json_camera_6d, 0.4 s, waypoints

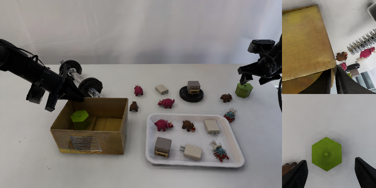R 410 -49 690, -1 46 89, 100 -2 2, 65. L -195 10 592, 67 48 57, 5 -80 60, 6. Camera 457, -1 -80 -60
{"right": {"position": [0.410, -0.049, 0.690], "rotation": [-0.022, -0.889, 0.457, 1.000, -0.016, 0.016], "gripper": 0.065}, "left": {"position": [-0.195, 0.010, 0.592], "rotation": [-0.743, 0.373, 0.556, 0.052, -0.795, 0.604], "gripper": 0.006}}

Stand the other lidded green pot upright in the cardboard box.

{"right": {"position": [0.403, -0.022, 0.730], "rotation": [0.021, -0.872, 0.489, 1.000, 0.009, -0.026], "gripper": 0.066}, "left": {"position": [-0.195, 0.010, 0.592], "rotation": [-0.744, 0.371, 0.556, 0.054, -0.796, 0.603], "gripper": 0.001}}
